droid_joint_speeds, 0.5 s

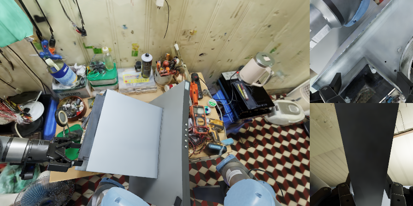R joints 30 -121 -85 -179 63 44, 59 17 372, 79 -47 39, 24 83 50, 50. L joints -35 -75 -108 -142 67 -54, 275 360 333, -11 -84 -53, 82 22 -52, 87. Camera 122 165 979, 46 -16 -87, -17 -98 9

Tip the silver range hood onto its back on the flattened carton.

[0.00, -0.09, 0.05, 0.03, 0.00, 0.00, 0.42, 0.01, 0.00, 0.00, 0.00, 0.01, 0.01, 0.00]
